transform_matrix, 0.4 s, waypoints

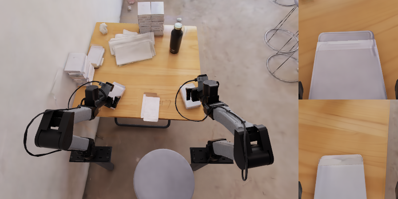R 341 -245 112, 80 16 -58, 20 -98 0, 98. L 331 230 57, 73 -34 -60, -44 -90 -2, 98. Camera -177 -8 956, 47 2 -88, 1 -100 -1
right matrix: 0.567 0.199 0.799 0.341 0.117 -0.980 0.161 -0.245 0.815 0.002 -0.579 0.112; gripper: 0.098
left matrix: 0.527 -0.438 0.728 0.331 -0.279 -0.899 -0.339 0.230 0.803 -0.024 -0.596 0.057; gripper: 0.098

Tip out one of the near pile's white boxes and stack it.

right matrix: 0.550 0.203 0.810 0.344 0.109 -0.979 0.172 -0.236 0.828 -0.006 -0.561 0.090
left matrix: 0.570 -0.439 0.695 0.328 -0.281 -0.899 -0.337 0.230 0.772 -0.004 -0.635 0.041
